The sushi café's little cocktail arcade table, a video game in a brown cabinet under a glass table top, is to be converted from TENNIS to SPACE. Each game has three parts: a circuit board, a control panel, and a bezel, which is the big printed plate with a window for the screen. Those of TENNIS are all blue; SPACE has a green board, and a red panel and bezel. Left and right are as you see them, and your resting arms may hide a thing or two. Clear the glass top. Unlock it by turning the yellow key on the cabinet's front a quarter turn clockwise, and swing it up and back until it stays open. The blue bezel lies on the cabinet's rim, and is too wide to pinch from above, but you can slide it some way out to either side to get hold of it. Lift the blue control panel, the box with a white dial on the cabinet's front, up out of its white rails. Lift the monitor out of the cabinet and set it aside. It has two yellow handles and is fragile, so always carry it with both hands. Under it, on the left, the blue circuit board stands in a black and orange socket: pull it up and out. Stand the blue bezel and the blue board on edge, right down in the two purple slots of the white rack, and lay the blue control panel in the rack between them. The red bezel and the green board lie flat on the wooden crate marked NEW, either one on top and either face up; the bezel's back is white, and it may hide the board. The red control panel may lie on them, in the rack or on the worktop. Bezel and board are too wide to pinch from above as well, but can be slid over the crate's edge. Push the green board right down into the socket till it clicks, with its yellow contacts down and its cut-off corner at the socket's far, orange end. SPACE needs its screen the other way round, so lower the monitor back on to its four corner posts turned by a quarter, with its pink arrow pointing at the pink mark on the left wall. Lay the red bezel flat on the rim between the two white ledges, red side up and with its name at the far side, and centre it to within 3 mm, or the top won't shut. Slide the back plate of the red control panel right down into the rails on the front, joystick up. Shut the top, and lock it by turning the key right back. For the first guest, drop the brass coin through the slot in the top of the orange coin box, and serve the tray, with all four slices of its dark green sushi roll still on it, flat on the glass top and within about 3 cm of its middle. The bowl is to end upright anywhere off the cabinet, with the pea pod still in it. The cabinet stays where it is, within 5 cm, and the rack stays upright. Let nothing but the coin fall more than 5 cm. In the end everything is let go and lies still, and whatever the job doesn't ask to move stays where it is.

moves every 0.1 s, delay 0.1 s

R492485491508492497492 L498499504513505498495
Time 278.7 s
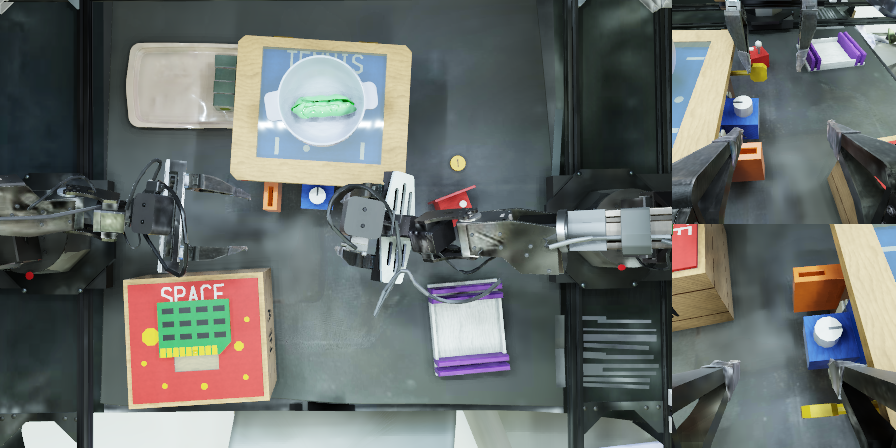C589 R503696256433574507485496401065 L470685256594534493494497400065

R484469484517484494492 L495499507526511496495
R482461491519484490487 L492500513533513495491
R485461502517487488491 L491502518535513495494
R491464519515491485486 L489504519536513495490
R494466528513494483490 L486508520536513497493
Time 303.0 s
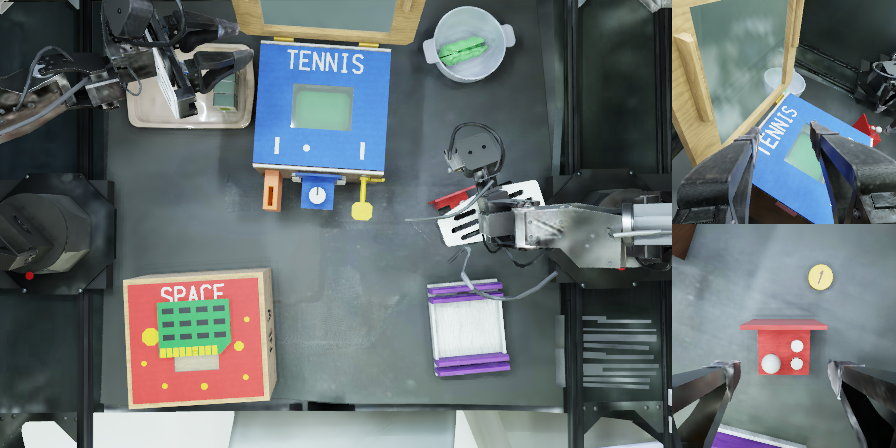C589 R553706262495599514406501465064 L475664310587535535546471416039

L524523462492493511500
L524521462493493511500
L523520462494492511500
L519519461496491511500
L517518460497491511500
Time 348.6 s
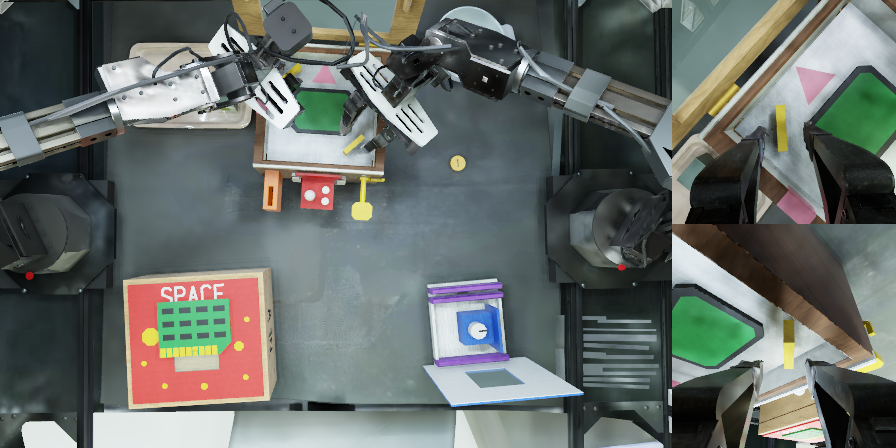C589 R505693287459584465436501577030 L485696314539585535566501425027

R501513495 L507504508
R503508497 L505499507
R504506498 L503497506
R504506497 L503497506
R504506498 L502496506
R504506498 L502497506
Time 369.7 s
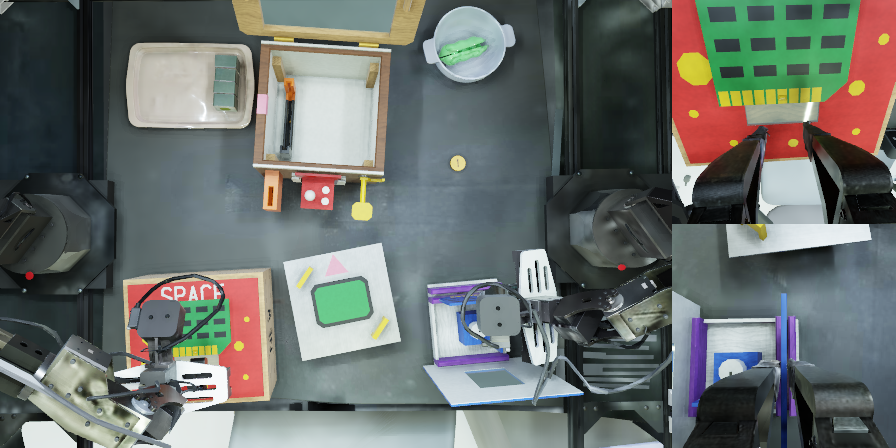C589 R558697226459591496506499400004 L448692203499600499600501506025

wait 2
R500502500
R501506501
R500506500501500500497
R500507500
R501507500501499499497
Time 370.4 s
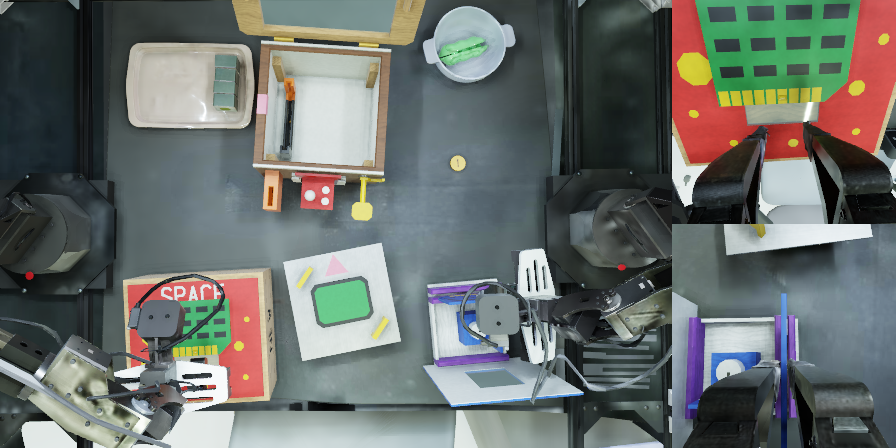C589 R558699226459591497506499400004 L448692203499600499600501506025

R501507500
R500507501
R499507501
R500507501
R499507500
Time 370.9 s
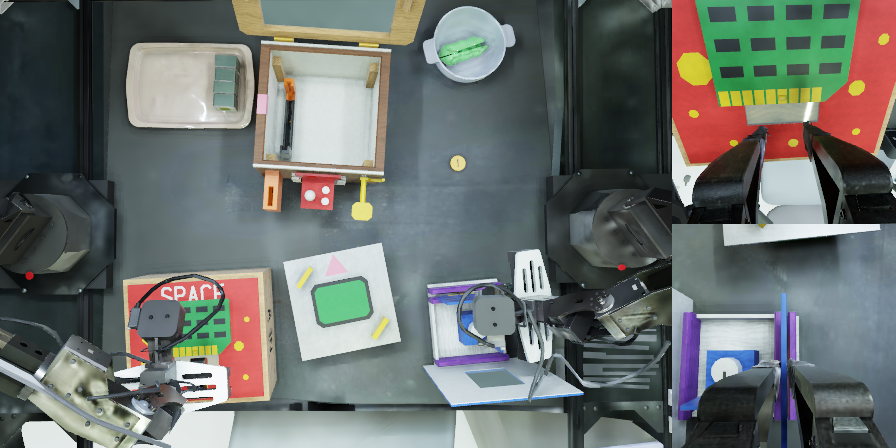C589 R558702226459591497508500400004 L448692203499600499600501506025

R499507500
R499507500
R499507500
R499508501
R499506500
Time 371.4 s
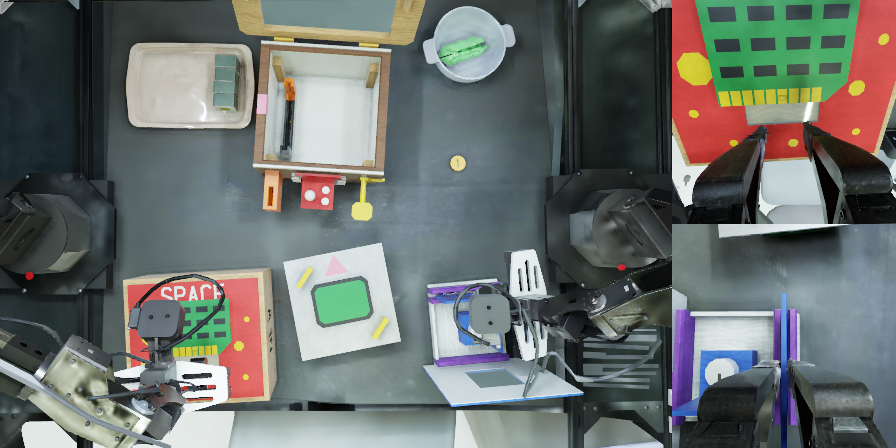C589 R558706226460591497507500400004 L448692203499600499600501506025

R499506500
R500508501
R500506501
R500507501
R500509501
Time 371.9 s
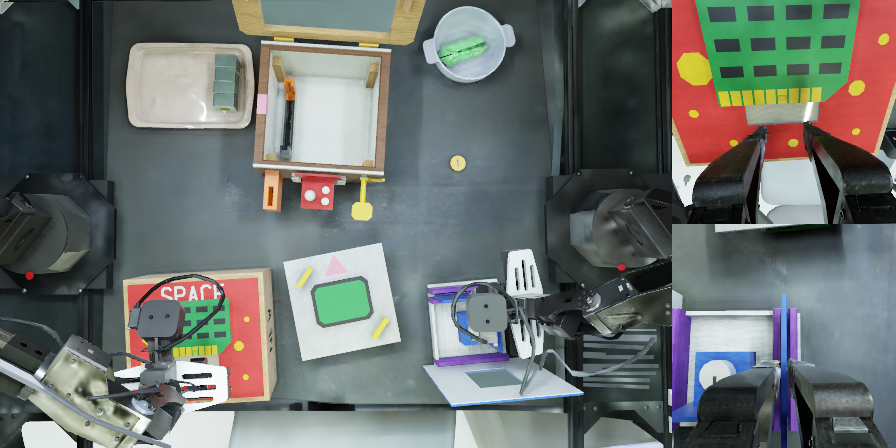C589 R557708226459591497507500400004 L448692203499600499600501506025

R500500500500500500497
R500500500
R501502501
hold
R501501501500500499527
R501501500500500499527
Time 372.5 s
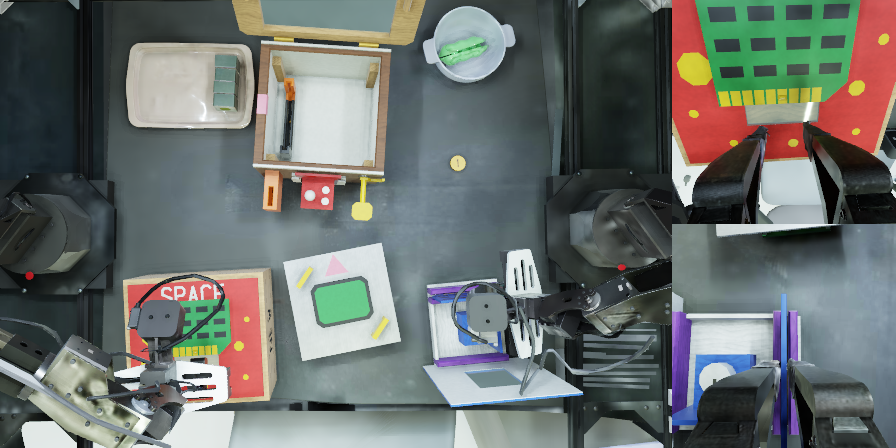C589 R557708226458591496508500400011 L448692203499600499600501506025

R505488501500500501519
R508474502
R504458497497499506500
R496449492495498510500
R490440486490498515500
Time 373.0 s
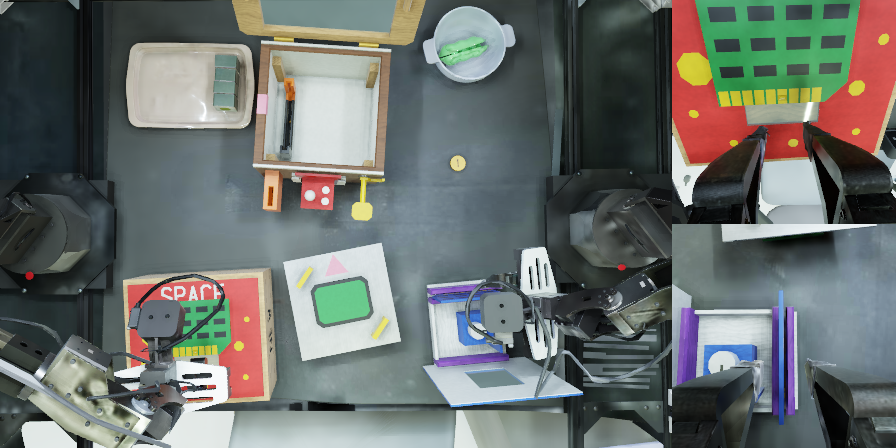C589 R559700227456590496508499400030 L448692203499600499600501506025

R487436482486497518500
R488432479484497518500
R489430479483498517500
R493452484489498511500
R496475492494499505500
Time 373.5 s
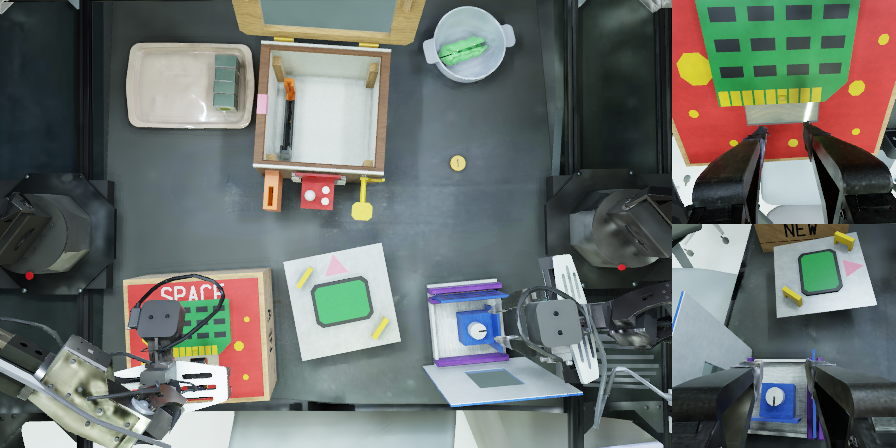C589 R555673220436573477513481403030 L448692203499600499600501506025

R498488496497500502500
R497491498
R497492498
R497492498
R498494498
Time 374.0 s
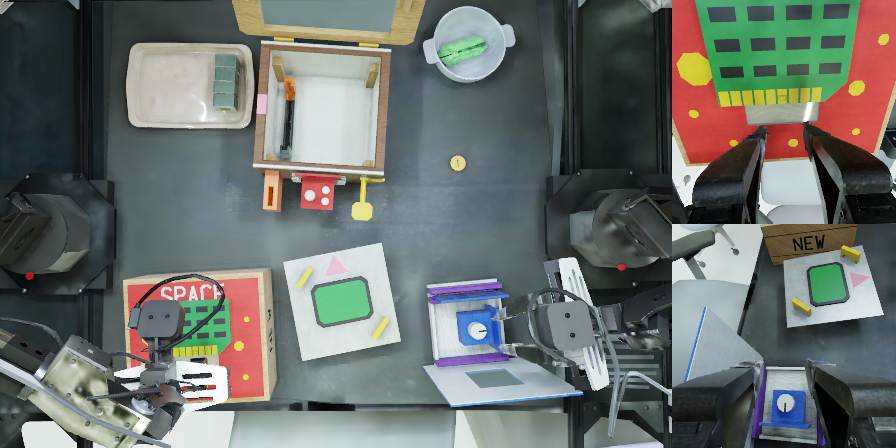C589 R555671219436572476513479403030 L448692203499600499600501506025

R498496499
R499497500
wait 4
L500503500
L500506500
L500506500
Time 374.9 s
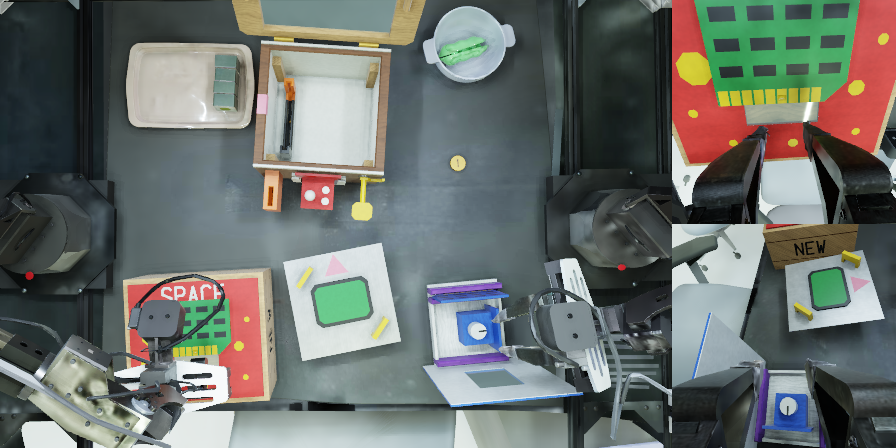C589 R555670219435572475513479403030 L448692203499600499600501506025

L499509501
L499510501
L498509501
L499509501
L499510501
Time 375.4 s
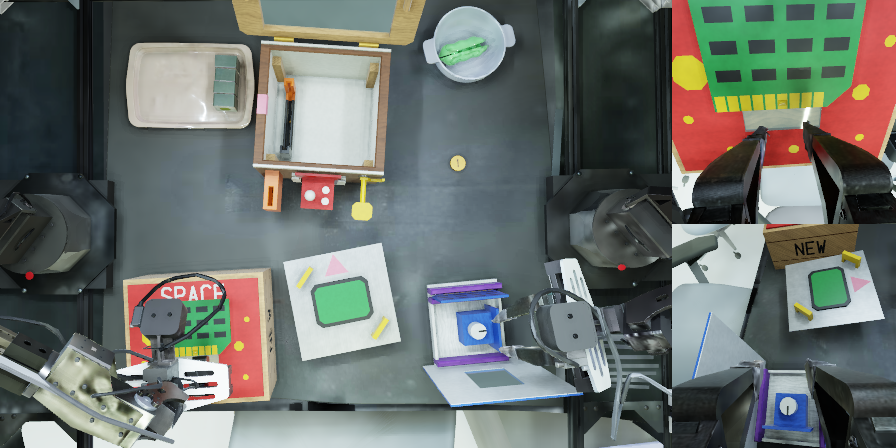C589 R555670219435572475513479403030 L448695203500600499600501506025

L499509500
L499510501
L499510501
L499509501
L499509501
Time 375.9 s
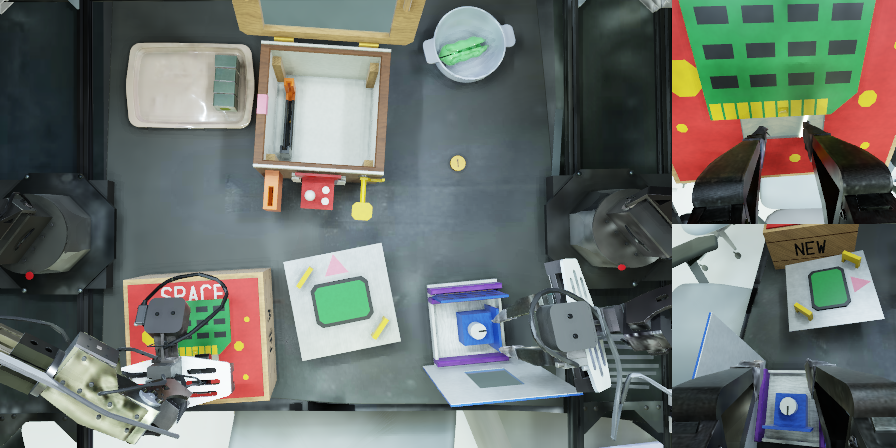C589 R555670219435572475513479403030 L448697203500600499600500506025

L500500500500500500500
L500500500
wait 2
L499499501
L499498502
L500499505
L499500507
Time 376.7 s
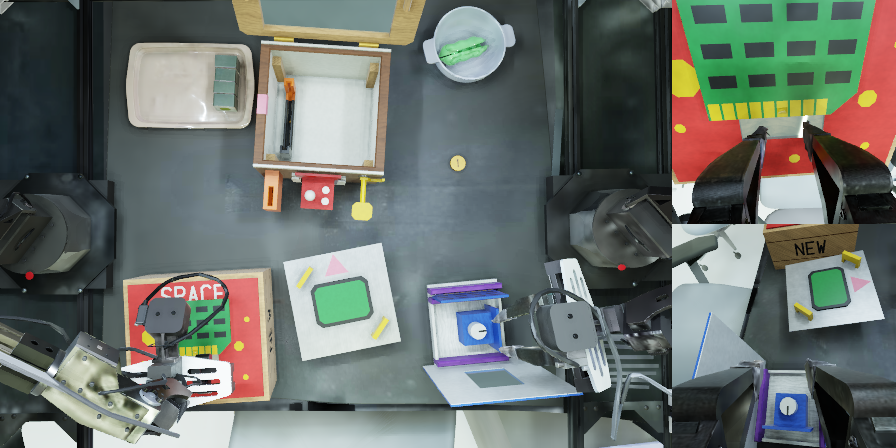C589 R555670219435572475513479403030 L448698203500600499600500506025

L499502509
L501504511
L500505517
L500504522
L499503526
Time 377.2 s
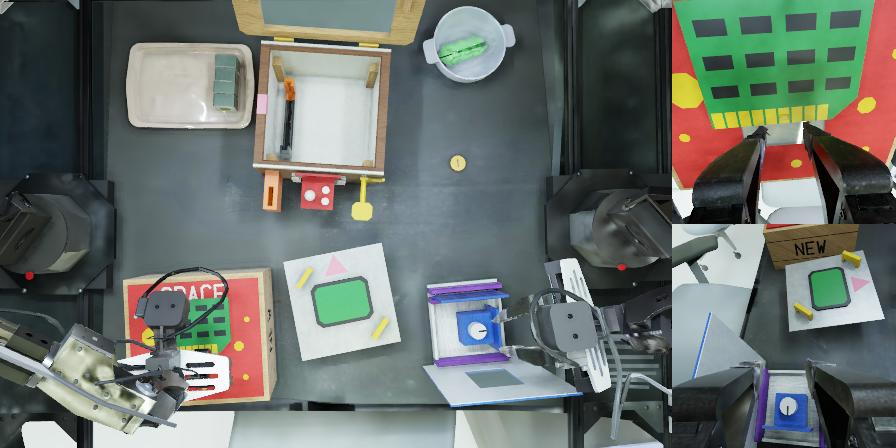C589 R555670219435572475513479403030 L448698205501600497600499505025

L498503526
L499503519
L499503516502500501500
L498503515
L499503516
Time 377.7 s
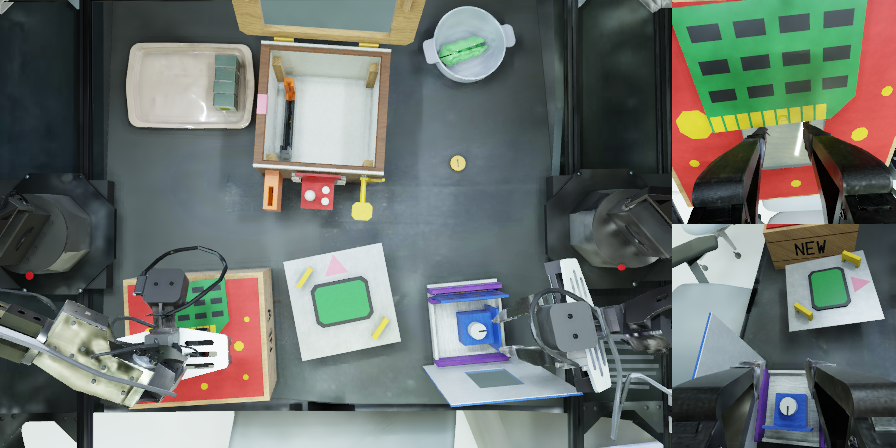C589 R555670219435572475513479403030 L447698213501600498600499504025

L499504513
L499503512
L499503512
L499503512
L498503512
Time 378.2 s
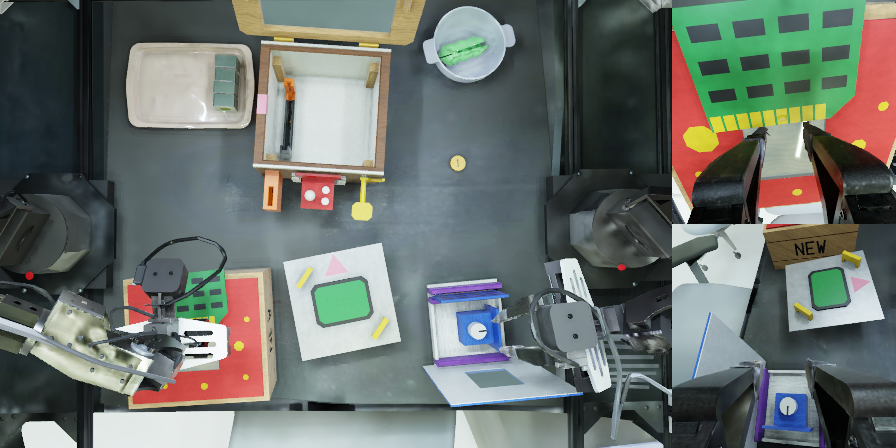C589 R555670219435572475513479403030 L447698215501600498600499504025

L498502513
L499502510
L499502508
L500503505
L499503505
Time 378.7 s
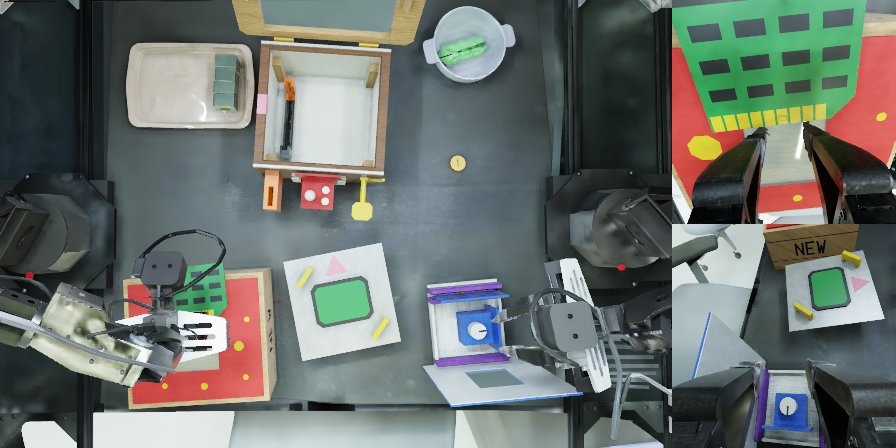C589 R555670219435572475513479403030 L447698218501600499600499504025

L500502505
L500502505
L500502504
L500502503
L500502502
L499502502
L499502501
L499502501
L500489501500498502500
L499478502500497503500
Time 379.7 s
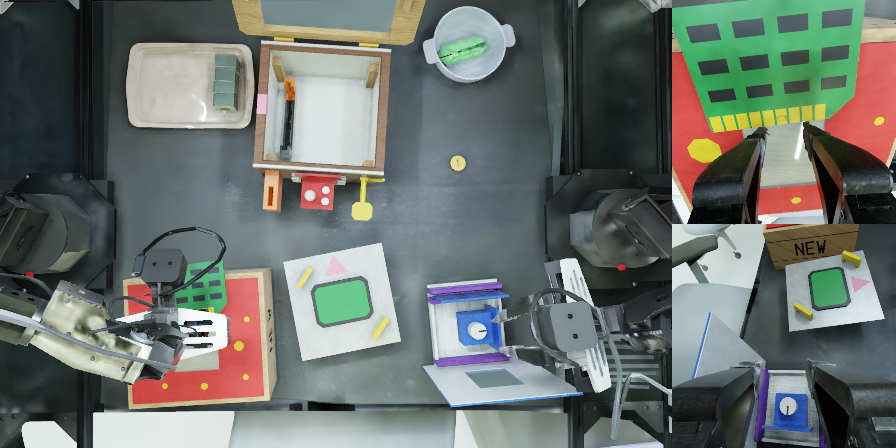C589 R555670219435572475513479403030 L447698219500600499600500505026

L500472508497491506500
L502471512494485508500
L502477524490477512500
L501482531488472515500
L500486534485469517500
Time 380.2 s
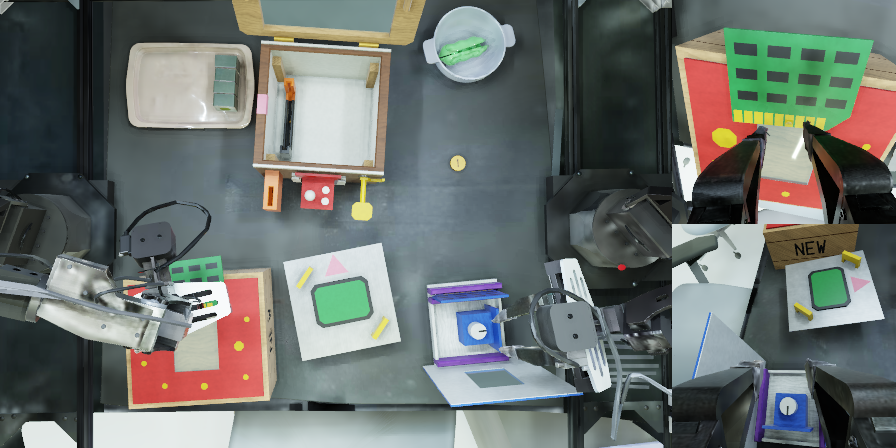C589 R555670219435572475513479403030 L445690229482598490593520530026

L500488534484469518500
L500493530481470518500
L500496527479472518500
L501501519476473516500
L501504514474474516500
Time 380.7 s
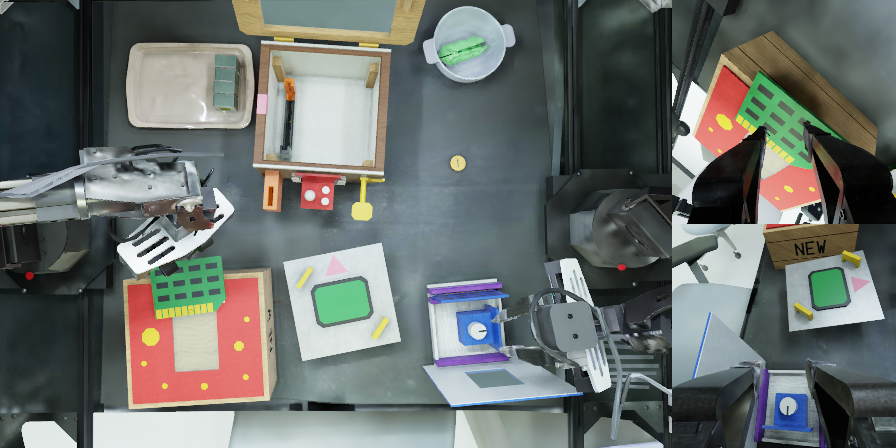C589 R555670219435572475513479403030 L443689243468584456564554555026

L501508508472475515500
L500510504471476515500
L501510501470476513500
L502509499469476512500
L503508498469476512500
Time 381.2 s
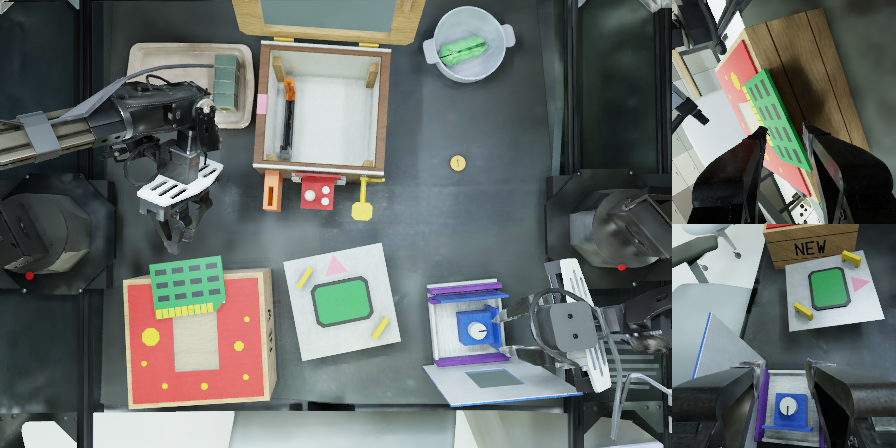C589 R555670219435572475513479403030 L442694248479544413525589539026

L504506497469475512500
L504505495469475512500
L504504493469475512500
L504501495480484508500
L503498496491493504500
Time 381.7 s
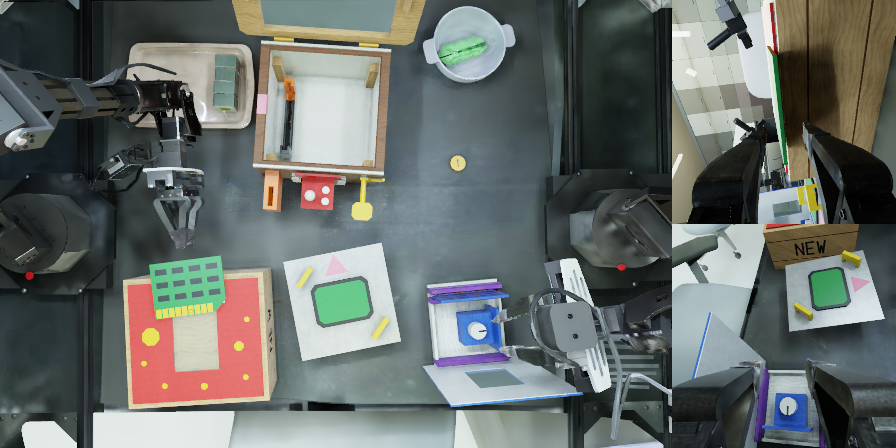C589 R555670219435572475513479403030 L443698247509502400501600502026

L502497496497498501500
L502497497
L502498497
L501498497
L501498497
